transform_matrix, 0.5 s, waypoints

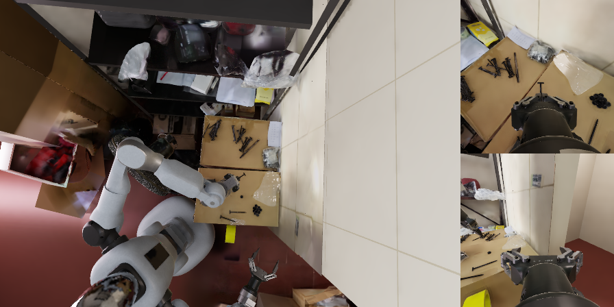R 420 -342 179, 92 27 -29, 28 -96 0, 102. L 550 16 110, 46 -7 -89, -14 -99 0, 3. Camera 497 26 1415, 8 9 -99, 75 -66 0
right matrix: 0.277 0.277 0.920 0.420 0.077 -0.961 0.266 -0.342 0.958 -0.003 -0.287 0.179; gripper: 0.102
left matrix: 0.878 -0.141 0.457 0.550 -0.123 -0.990 -0.069 0.016 0.462 0.004 -0.887 0.110; gripper: 0.003

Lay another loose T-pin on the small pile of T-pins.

left matrix: 0.805 0.423 0.416 0.640 0.378 -0.906 0.190 0.135 0.457 0.004 -0.889 0.096; gripper: 0.000
